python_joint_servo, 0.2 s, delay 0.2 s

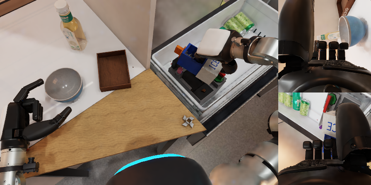R joints -62 -80 32 36 -37 -61 27, 348 -303 86, -10 2 -99, 77 64 -7, 61, tips -67 61 190, -70 140 196, -56 85 122, -74 95 117, -93 101 109. L joints 16 45 28 -19 -40 5 -17, 322 198 163, 53 -83 17, -83 -55 -13, 97, tips -25 -37 201, -26 -152 207, -29 -83 134, -49 -88 131, -70 -93 128. Camera 72 19 630, 40 -10 -91, -25 -97 0
right.servo_j([-1.078, -1.400, 0.557, 0.633, -0.653, -1.072, 0.478])
right.gripper.move(0.061)
right.move_thumb(-0.067, 0.061, 0.190)
right.move_index(-0.070, 0.140, 0.196)
right.move_middle(-0.056, 0.085, 0.122)
right.move_ring(-0.074, 0.095, 0.117)
right.move_little(-0.093, 0.101, 0.109)
left.servo_j([0.271, 0.785, 0.496, -0.339, -0.700, 0.083, -0.295])
left.gripper.move(0.097)
left.move_thumb(-0.025, -0.037, 0.201)
left.move_index(-0.026, -0.152, 0.207)
left.move_middle(-0.029, -0.083, 0.134)
left.move_ring(-0.049, -0.088, 0.131)
left.move_little(-0.070, -0.093, 0.128)

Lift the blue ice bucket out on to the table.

right.servo_j([-1.244, -1.376, 0.593, 0.819, -1.504, -1.451, -0.562])
right.gripper.move(0.045)
